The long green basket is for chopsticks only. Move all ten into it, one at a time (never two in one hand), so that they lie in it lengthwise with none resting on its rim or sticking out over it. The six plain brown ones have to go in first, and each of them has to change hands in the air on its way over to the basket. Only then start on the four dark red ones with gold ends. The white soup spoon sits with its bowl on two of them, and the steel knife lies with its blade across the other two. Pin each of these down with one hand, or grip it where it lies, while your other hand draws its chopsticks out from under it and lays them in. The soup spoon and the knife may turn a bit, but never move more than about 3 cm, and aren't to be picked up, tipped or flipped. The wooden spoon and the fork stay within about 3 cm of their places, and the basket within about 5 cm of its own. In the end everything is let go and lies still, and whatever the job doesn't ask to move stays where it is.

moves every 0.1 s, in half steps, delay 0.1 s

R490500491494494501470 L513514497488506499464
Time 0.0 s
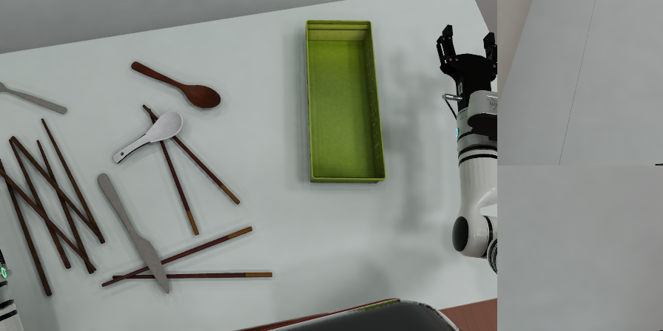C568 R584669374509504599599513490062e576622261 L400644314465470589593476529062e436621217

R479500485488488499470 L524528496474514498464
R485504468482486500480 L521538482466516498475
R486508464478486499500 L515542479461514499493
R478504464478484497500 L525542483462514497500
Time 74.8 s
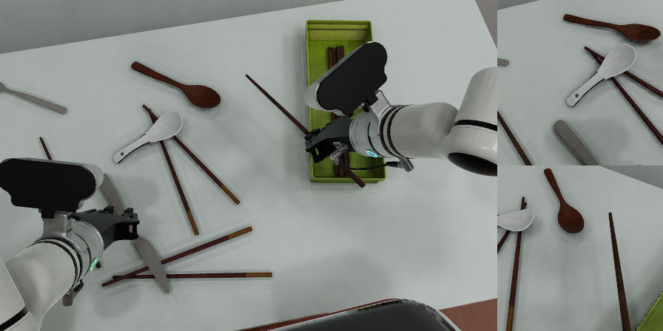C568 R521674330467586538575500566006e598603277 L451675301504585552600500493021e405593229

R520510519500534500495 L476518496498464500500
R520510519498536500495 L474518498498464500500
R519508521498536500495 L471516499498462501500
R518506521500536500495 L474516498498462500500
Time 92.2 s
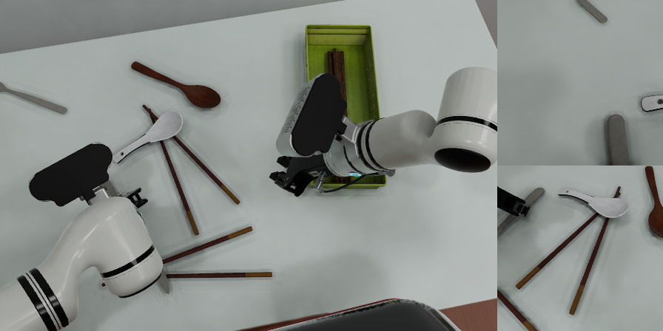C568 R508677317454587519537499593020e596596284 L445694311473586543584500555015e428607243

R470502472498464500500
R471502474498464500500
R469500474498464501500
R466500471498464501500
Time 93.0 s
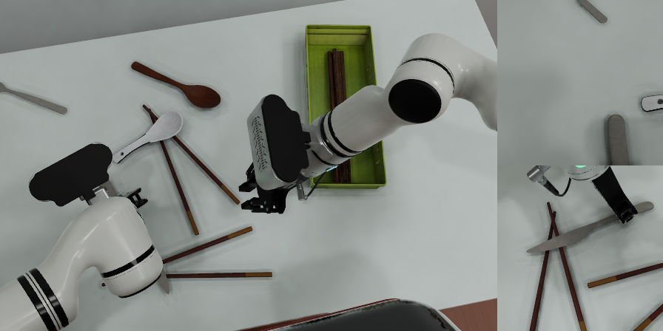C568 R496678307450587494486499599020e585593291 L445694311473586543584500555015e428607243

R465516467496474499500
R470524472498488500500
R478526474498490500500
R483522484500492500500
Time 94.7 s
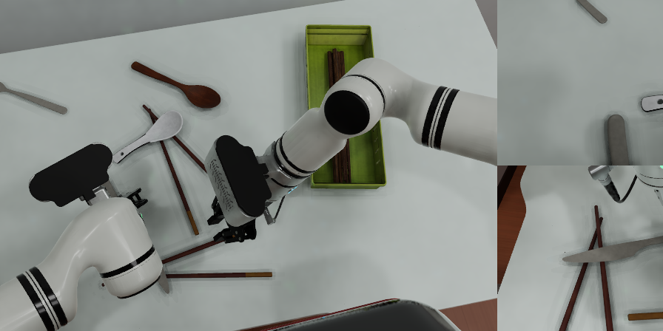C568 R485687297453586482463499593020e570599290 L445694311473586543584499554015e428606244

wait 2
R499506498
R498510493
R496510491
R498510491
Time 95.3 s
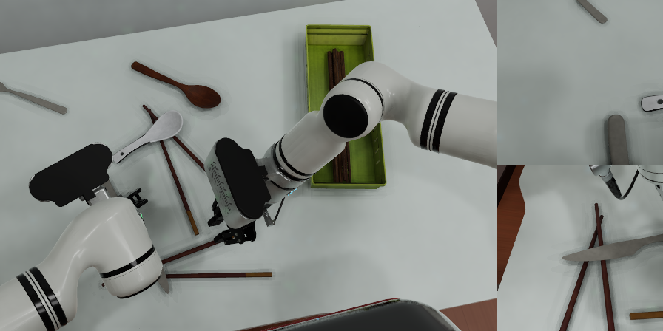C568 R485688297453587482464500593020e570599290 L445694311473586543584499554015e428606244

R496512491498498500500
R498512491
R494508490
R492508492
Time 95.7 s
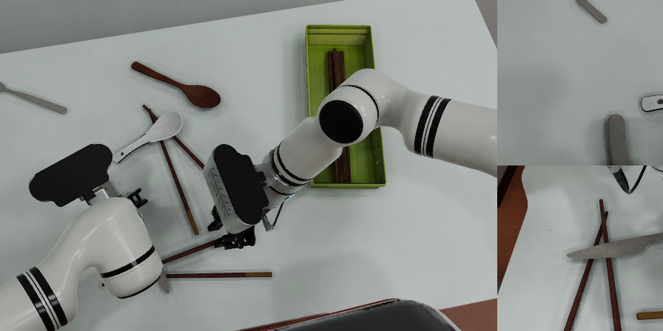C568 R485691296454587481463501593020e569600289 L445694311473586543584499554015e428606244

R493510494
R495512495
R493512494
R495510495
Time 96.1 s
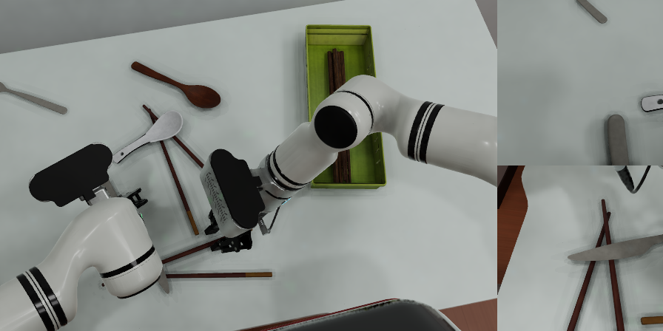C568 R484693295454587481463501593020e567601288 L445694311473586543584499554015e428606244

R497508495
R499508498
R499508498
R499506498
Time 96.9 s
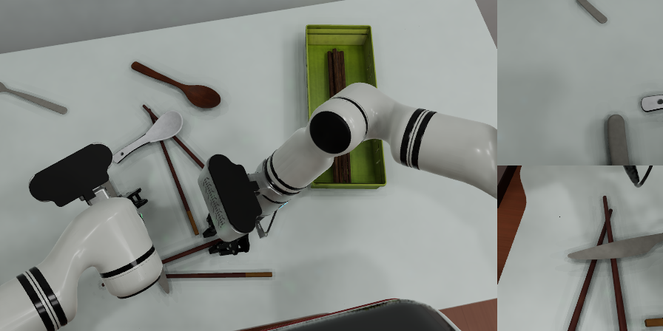C568 R483695295453586481463500593020e566603287 L445694311473586543584499554015e428606244

hold
hold
R500504500500500500492
R500506500502498500492
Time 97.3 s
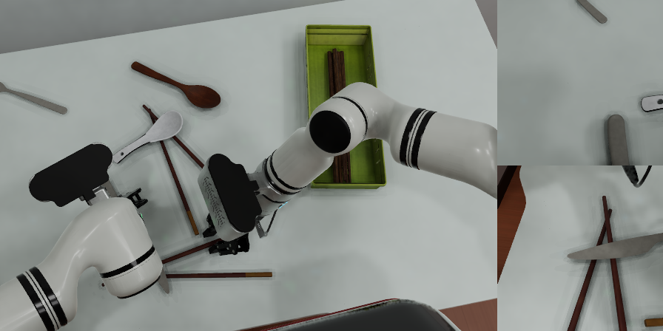C568 R483695295453586481463500593019e566603287 L445694311473586543584499554015e428606244

R500506498502498500482
R503506497500500500487
R500504498500500500495
R500504498500500500495
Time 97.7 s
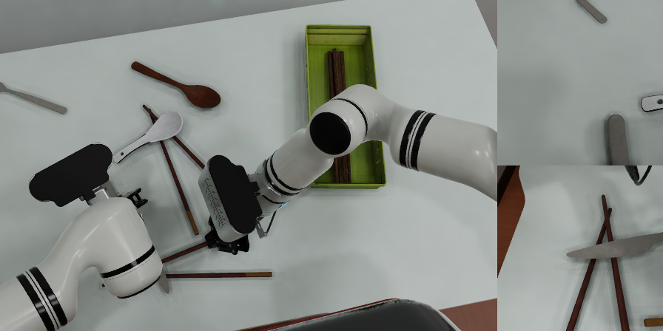C568 R483695295453586482463500593006e566603287 L445694311473586543584499554015e428606244

R520502503500500498495
R539500508
R556500516500504498495
R561500521
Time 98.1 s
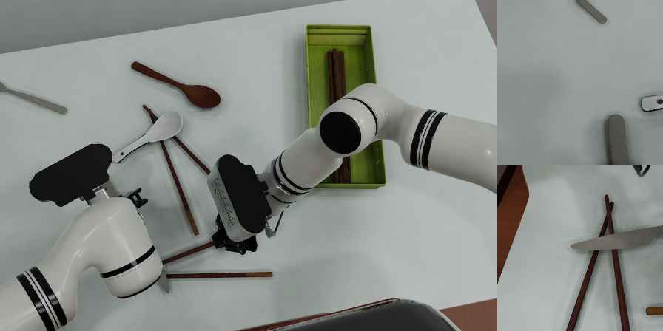C568 R487695295453586482463500593006e569603287 L445694311473586543584499554015e428606244

R563500522500504500495
R561500519
R560500517498506500495
R558500516
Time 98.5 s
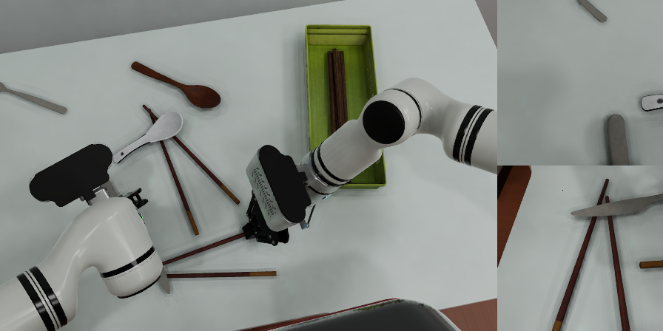C568 R499695299453587483465500594005e579603286 L445694311473586543584499555015e428606244

R556490516
R552478515500504500495
R532444512
R519418507
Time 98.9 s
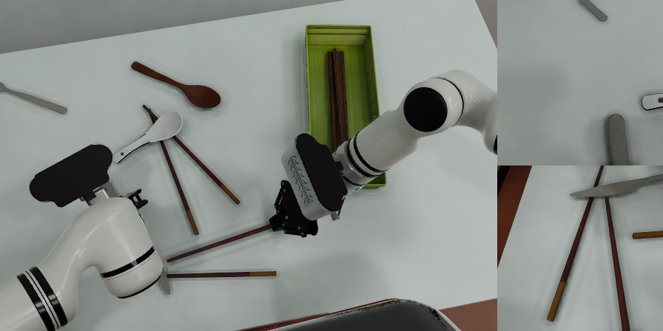C568 R508692301452586483468501595006e587600285 L445694311473586543584500555015e428606244

R513416514502506499495e541444518
R518430519502512499495e540448512
R520460526504524499495
R521486530502534500495
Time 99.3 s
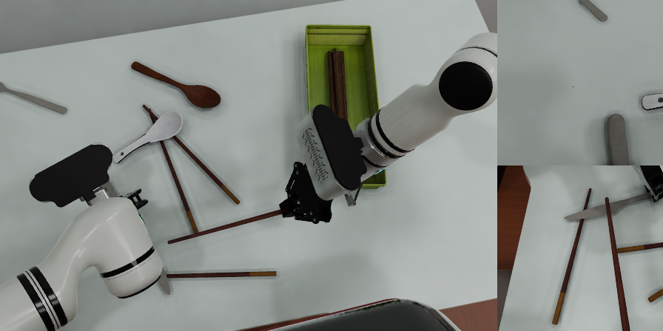C568 R511677303451586487475501597006e595592287 L445694311473586543584500555015e428606244

R528502528502536500495
R526502529500538498495
R524502527500538498495
R522500528502538500495
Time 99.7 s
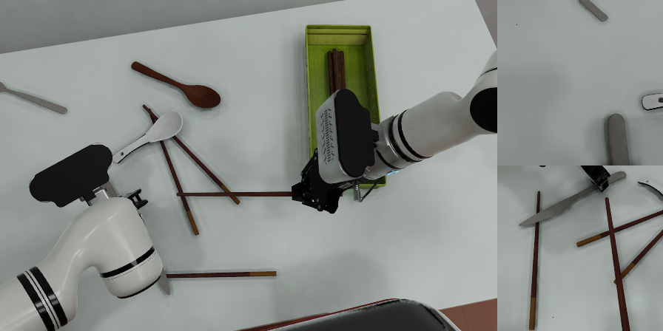C568 R515677309450587501503501600006e602591284 L445694311473586543584500555015e428606244

R524502527502536500495
R524502527502536499495
R522500526502536499495
R520498526502536500495
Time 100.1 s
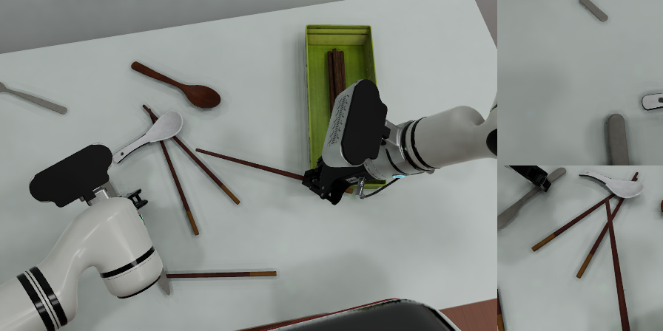C568 R519677315453587515531501595006e606592280 L445694310473586543584500555015e428606244

R519502523502538500495
R519502521500536500495
R518502521500536500495
R519502523500538500495
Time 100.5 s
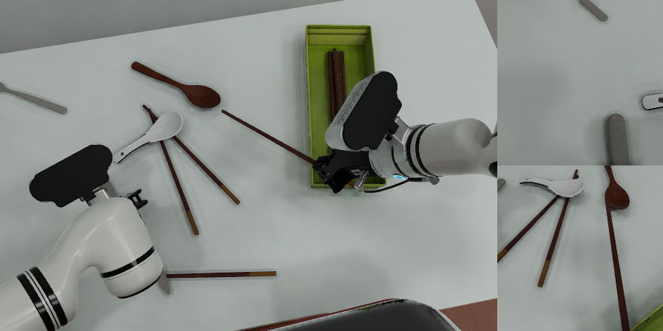C568 R524677320459587528556500583006e607597275 L445694310473586543584500555015e428606244

R516502520500536500495
R517500523500536500495
R515500522500536500495
R515502522500538500495
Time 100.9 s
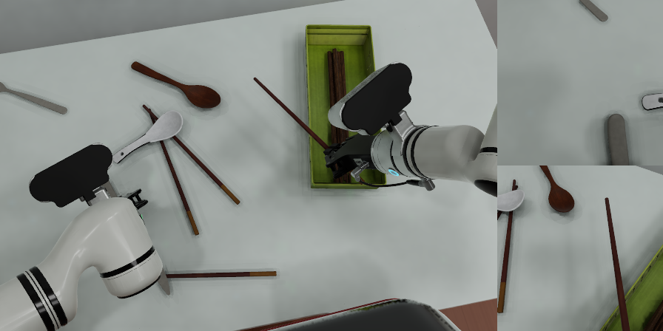C568 R529677326468587538577500564006e604603272 L445694310473586543584500555015e428606244

R515500522502538500495
R515500522502538500495
R516500520500536500495
R515500522500536502495
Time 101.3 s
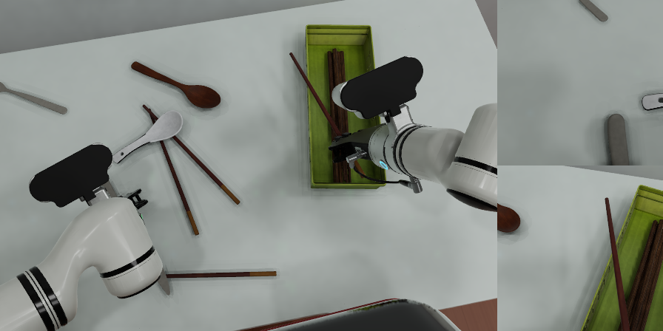C568 R533677331481587546592499539006e598609270 L445694311473586543584500555015e428606244

R513498522500534502495
R510500517500530500495
R507500514500524500495
R500500508500512500495
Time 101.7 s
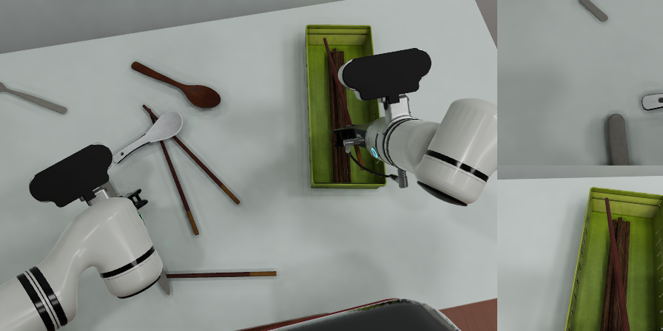C568 R537677335492587549599500517006e591612271 L445694311473586543584500555015e428606244

R502498509500510500495
R506498510500516500495
R507498512500518500495
R505500512500516500495
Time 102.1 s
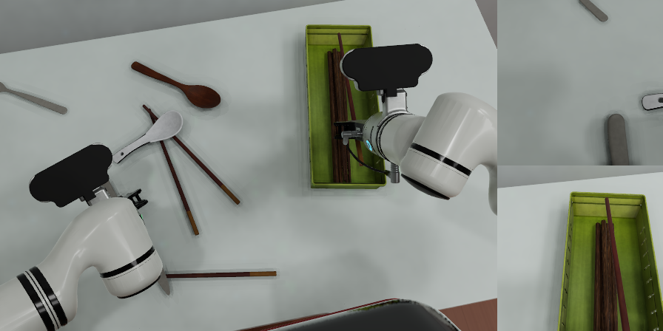C568 R538677337496587550600500508006e588613271 L445694311473586543584500555015e428606244

R504498509500512500495
R499498504
hold
hold
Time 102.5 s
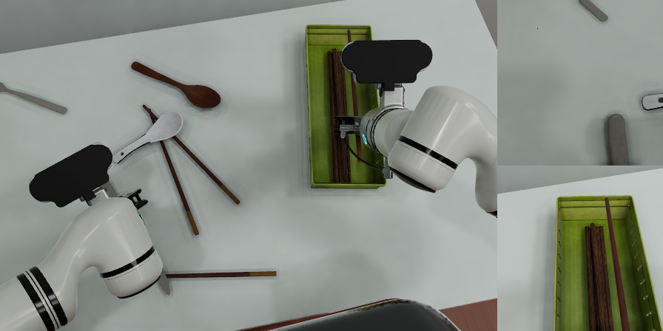C568 R539677338501587550600499500006e585614272 L445694311473586543584500555015e428606244

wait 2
R500520502
R501540502
R500554498
R500556498
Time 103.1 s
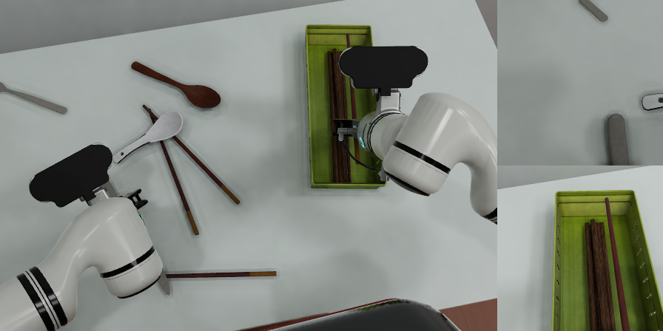C568 R539682339501587550600499499006e584615271 L445694311473586543584500555015e428606244

R499544498
R499530496
R498514500501500502514
R499506498502500500510
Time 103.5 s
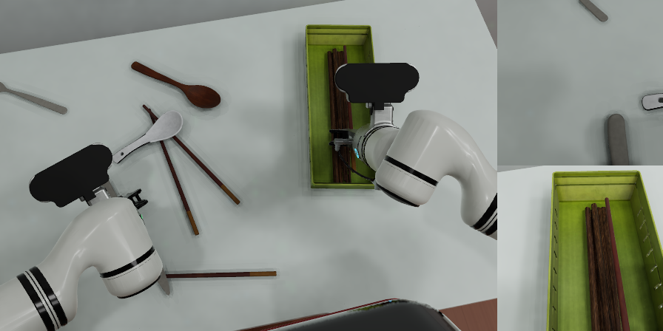C568 R539690339501587550600500499006e583617269 L445694311473586543584500555015e428606244

R500502498500500500507
hold
hold
hold
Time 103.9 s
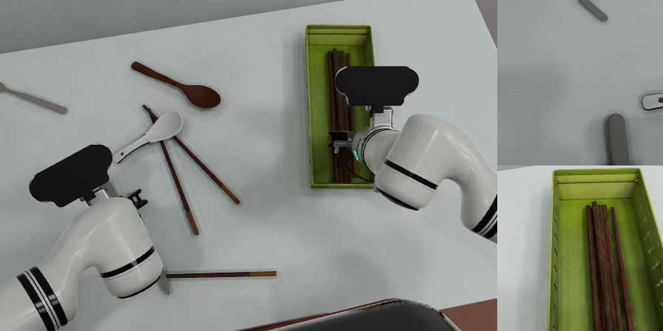C568 R539690338500586550600500499015e584617268 L445694311473586543584500555015e428606244

hold
hold
R500476500
R500452500
R491432494502492500500
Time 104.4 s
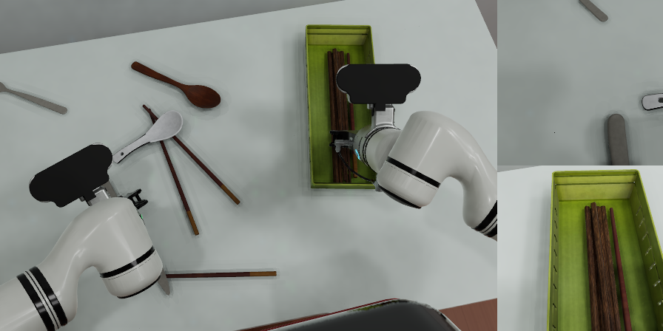C568 R539687338500587550600500499015e584616269 L445694311473586543584500555015e428606244

R485426484500484500500
R476454471500472500506
R470484464502464499506
R470504454500460500500
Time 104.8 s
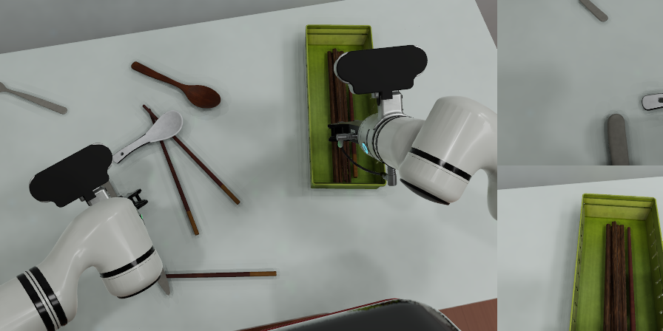C568 R535676335494586550599500511017e587614271 L445694311473586543584500555015e428606244

R469502457500462500500e538486497
R472502456498462500500e533482500
R467502457500460500500
R467502457500462500500
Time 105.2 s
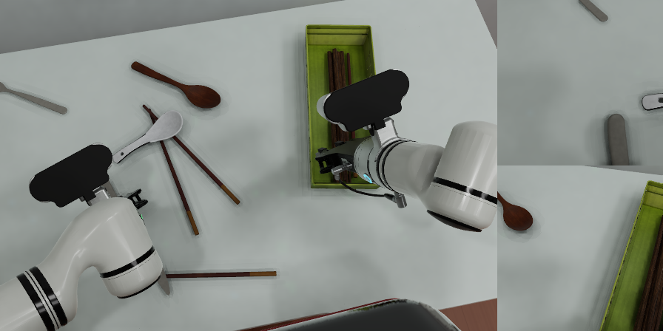C568 R527676325479586546590500543020e595611270 L445694311473586543584500555015e428606244

R468504455500462500500
R467502457500462500500
R468504455500462500500
R465502456500460500500
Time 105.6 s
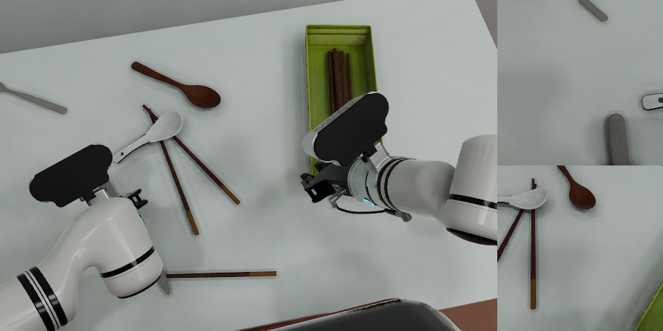C568 R520677315467587538575500566020e599608270 L445694311473586543584500555015e428606244

R465500456500460500500
R467500459500462500500
R465502458500462500500
R465502458500460500500
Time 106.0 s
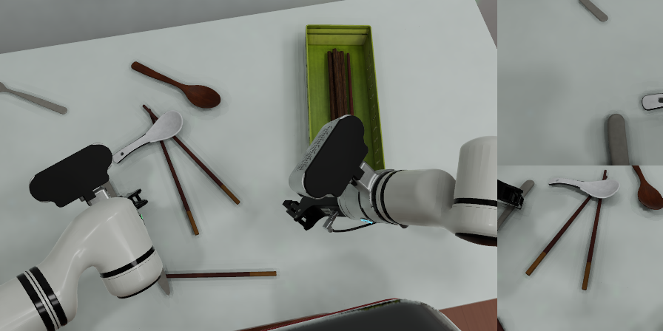C568 R513678306458587526552500585020e601604274 L445694311473586543584500555015e428606244

R465500458500460500500
R467500459500462500500
R465500458500462502500
R463504456500460502500
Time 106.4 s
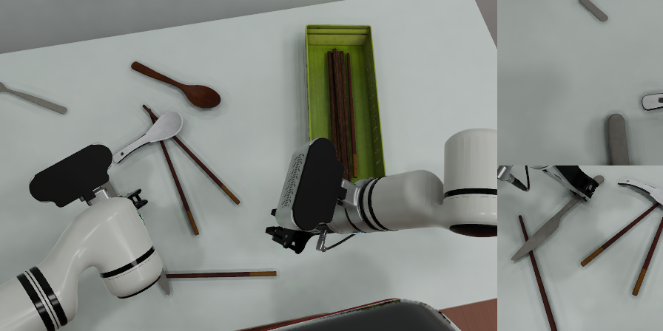C568 R506678297452587513526500597020e599600279 L445694311473586543584500555015e428606244

R463504458500462500500
R466514463500474500500
R471522468500484500500
R479526470498490500500
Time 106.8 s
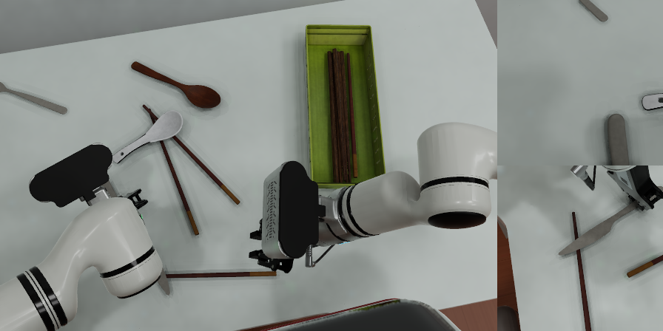C568 R499680289450587502503500600020e594598284 L445694311473586543584500555015e428606244

R479518478500492502500
R483512484
R489512487
R492514490
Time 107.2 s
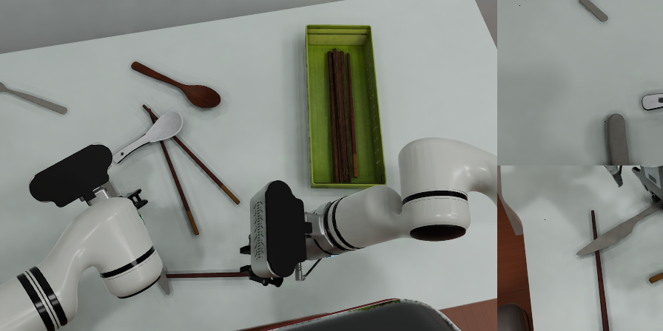C568 R496684285450586500499500600020e591600284 L445694311473586543584500555015e428606244

R492514490
R492512490
R493512488
R494512490
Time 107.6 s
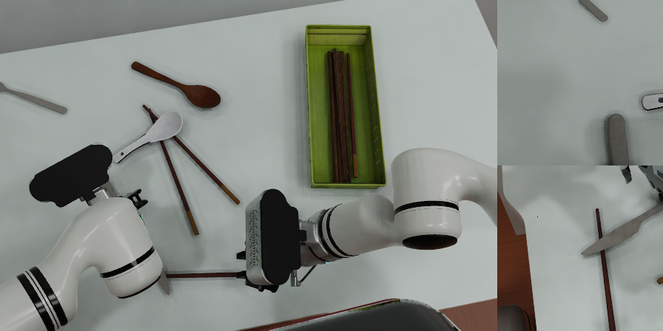C568 R495686284450586500499500600020e589602283 L445694311473586543584500555015e428606244

R496508493
R497504497
hold
hold
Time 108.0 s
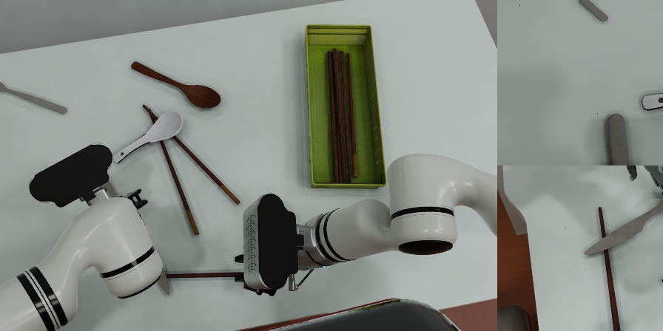C568 R495688283450586500499500600021e589604282 L445694311473586543584500555015e428606244

R499500496
R499500498
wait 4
R492516498500498500500
R486534497
R484534496
R482526498
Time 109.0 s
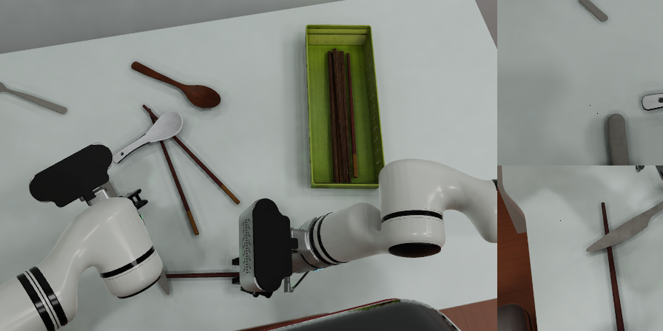C568 R493692283450586499498500600021e587605282 L445694311473586543584500555015e428606244

R488516499
R492508498
R496506499500498500491
R500506500500498498491
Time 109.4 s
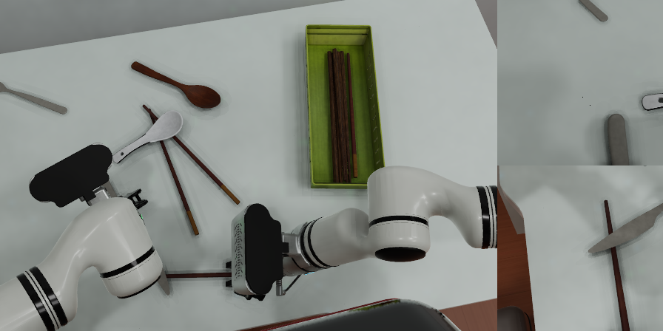C568 R491695282449586499498500600019e584607281 L445694311473586543584500555015e428606244

R502506500500500498482
R502506499500500500487
R502504500500500500495
R504504501500500498495
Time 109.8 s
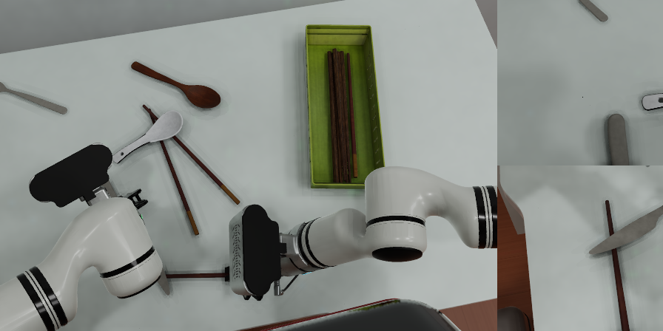C568 R490695282449586499497500600006e584607281 L445694311473586543584500555015e428606244

R524502502500500498495
R545500501
R561500505
R562500507
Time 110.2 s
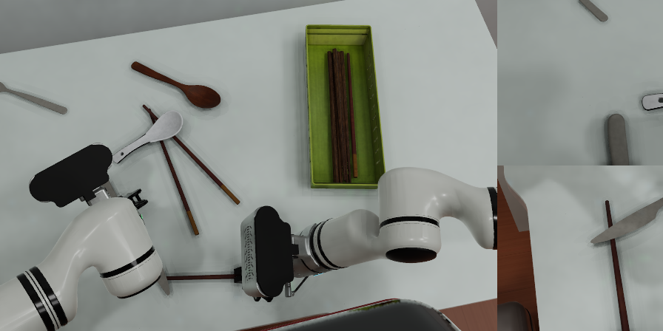C568 R495695282449586498497500600006e588606280 L445694311473586543584500555015e428606244

R564500507
R564500507
R565500506
R566500506
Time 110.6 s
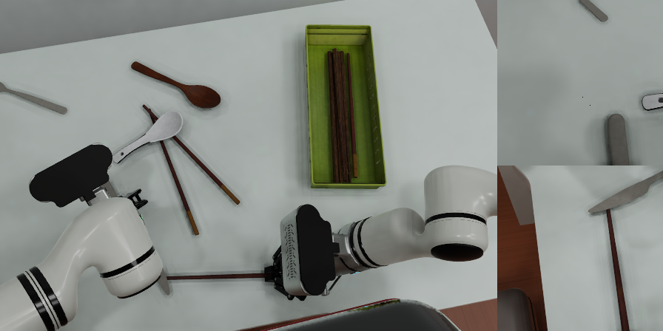C568 R507695282449586498497500600006e598601279 L445694311473586543584500555015e428606244

R548464506
R530428505
R514410512502504500495
R519418517500508498495
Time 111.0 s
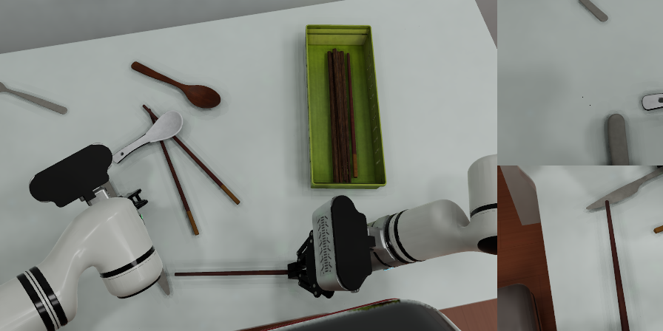C568 R514685282449586498498501600006e606594279 L445694311473586543584500555015e428606244

R521450534500520498495
R522480546502532499495
R525498549503538497495
R518502546500538498495
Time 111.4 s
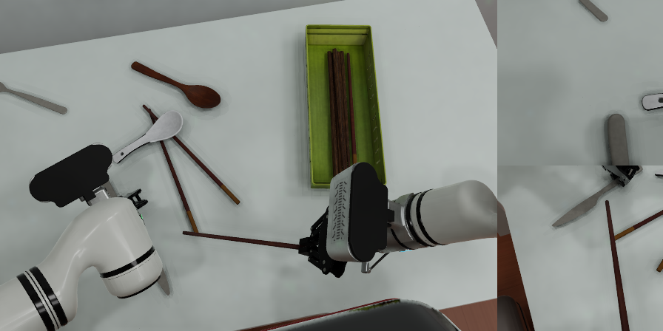C568 R517676290450586508516500599006e610590277 L445694311473586543584500555015e428606244

R516502545500538500495
R516502545500538500495
R516502545500538500495
R514502545500538500495
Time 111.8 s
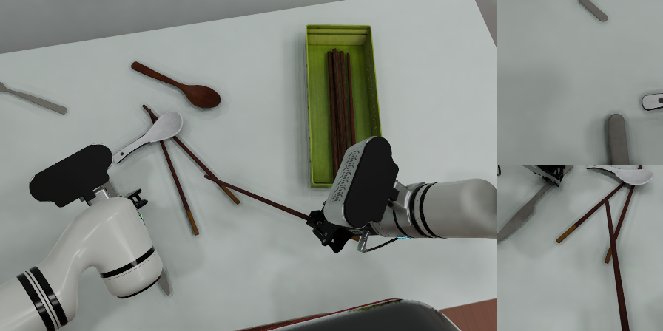C568 R520677298454587520540500592006e610596272 L445694311473586543584500555015e428606244

R514502545500540500495
R511500546500540500495
R513500547500538500495
R513502547500538500495
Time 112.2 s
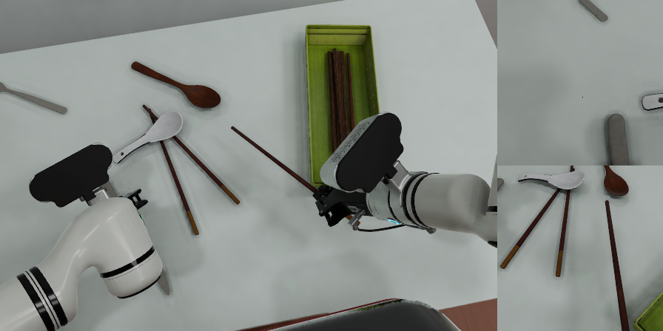C568 R523677309463587533567500574006e606604269 L445694311473586543584500555015e428606244

R515502547500538500495
R511500546500538500495
R511500548502538500495
R511500548502538500495
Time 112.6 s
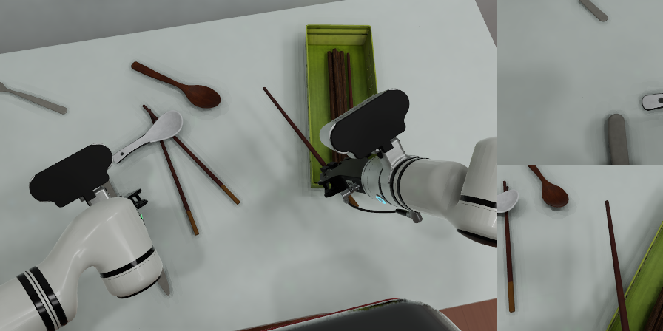C568 R527677319474587542585500552006e600609268 L445694311473586543584500555015e428606244

R513500547500538500495
R511498546500538500495
R504498528500522500495
R503498523500518500495
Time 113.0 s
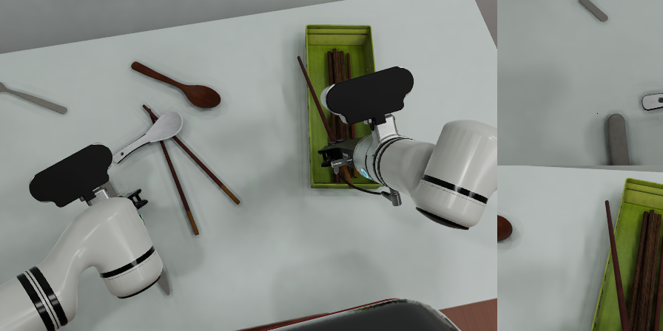C568 R530677328485587548596500529006e591613270 L445694311473586543584500555015e428606244

R509500529500524500495
R509498531502524499495
R502498517500514500495
R501498515500510500495
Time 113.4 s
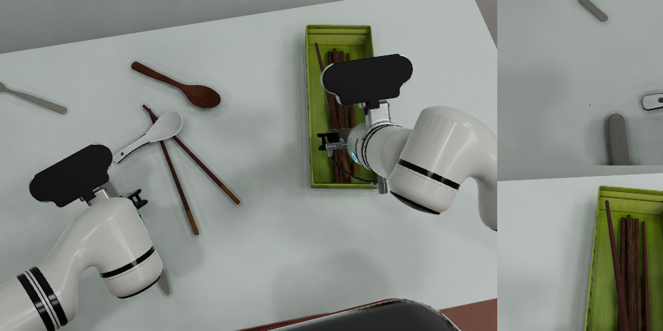C568 R531677333493587550599500514006e586614272 L445694311473586543584500555015e428606244

R506500516500512500495
R504500516500512500495
R504498516500512500495
R504498516500512500495
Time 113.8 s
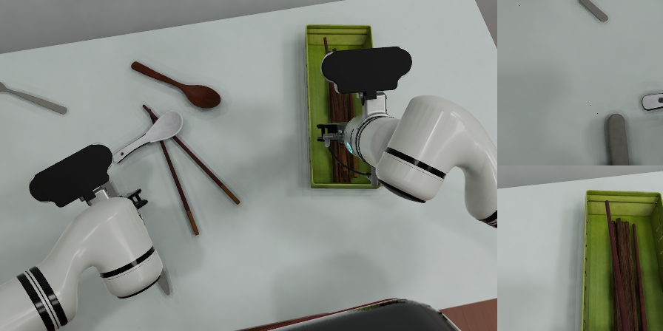C568 R532678336496587550600500507006e583614273 L445694311473586543584500555015e428606244

R506498516502512499495
R503498511500510498495
R501498504
hold
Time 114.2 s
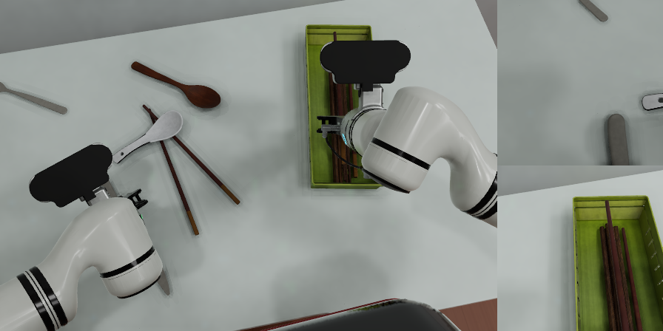C568 R533677338501587550600500499006e579614274 L445694311473586543584500555015e428606244

hold
hold
R502520500
R500540500
R501552496
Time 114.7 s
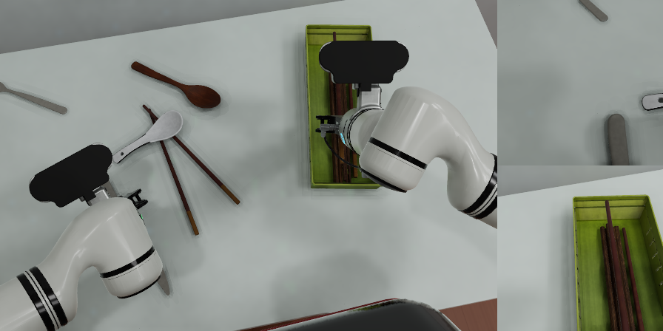C568 R533678339501587550600500499006e579614274 L445694311473586543584500555015e428606244

R500554498
R502542499
R502528499e508498500
R500512502502498500514e507496504
